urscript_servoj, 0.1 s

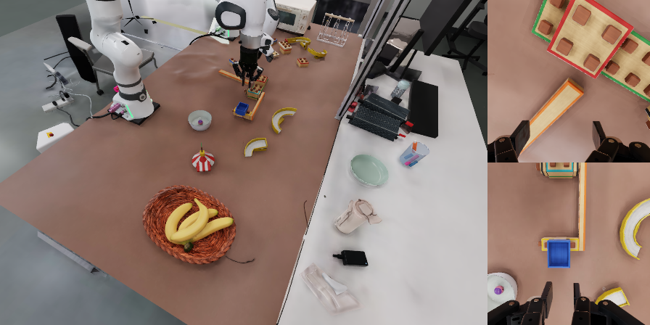R joints 76 6 -56 -120 5 124 -78, 516 -321 240, 1 -1 -100, 99 11 1, 28. L joints -51 36 1 -97 -20 123 -72, 375 8 78, -30 -8 -95, 57 -82 -10, 75. Camera 851 -1151 851, -20 55 -81, 90 43 7
servoj([1.3287, 0.1132, -0.9715, -2.0902, 0.0861, 2.1572, -1.3548]) # right
rq_move(175) # right
servoj([-0.8923, 0.6268, 0.0109, -1.6983, -0.3524, 2.1519, -1.2581]) # left
rq_move(40) # left

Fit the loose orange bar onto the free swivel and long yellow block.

servoj([1.3269, 0.1018, -0.9847, -2.1319, 0.0756, 2.1942, -1.3695]) # right
rq_move(177) # right
servoj([-0.8616, 0.6514, -0.0174, -1.6509, -0.3341, 2.0719, -1.1262]) # left
rq_move(41) # left
